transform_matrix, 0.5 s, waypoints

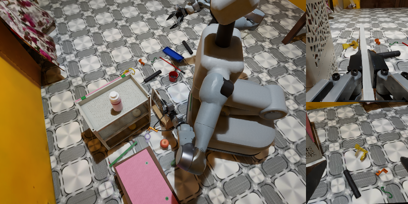R 302 -449 534, 77 31 -57, 39 -92 2, 101. L 263 70 297, 63 -76 -13, -77 -64 -1, 9. Camera 208 707 1366, 9 -49 -87, -98 -18 0
right matrix: 0.515 0.385 0.766 0.302 0.236 -0.922 0.305 -0.449 0.824 0.023 -0.566 0.534; gripper: 0.101
left matrix: 0.076 -0.771 0.633 0.263 -0.106 -0.637 -0.763 0.070 0.991 -0.009 -0.130 0.297; gripper: 0.009

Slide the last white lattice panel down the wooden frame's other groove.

left matrix: 0.077 -0.769 0.634 0.263 -0.107 -0.639 -0.762 0.070 0.991 -0.009 -0.132 0.285; gripper: 0.000
